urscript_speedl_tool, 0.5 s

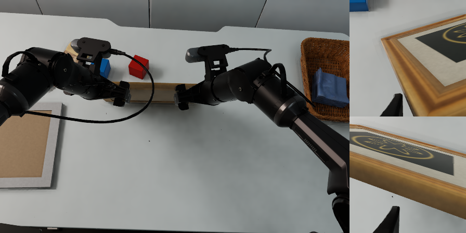R 92 636 348, -30 90 32, 93 19 31, 100. L -124 637 348, 27 92 27, 94 -19 -30, 100. Camera 852, 5 91 42, 100 -6 0

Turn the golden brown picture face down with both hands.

speedl(in_tool([0.051, 0.031, 0.005, 0.01, 0.05, -0.82]), a=5) # right
rq_move(0) # right
speedl(in_tool([0.051, -0.032, 0.003, -0.01, 0.10, 0.81]), a=5) # left
rq_move(0) # left
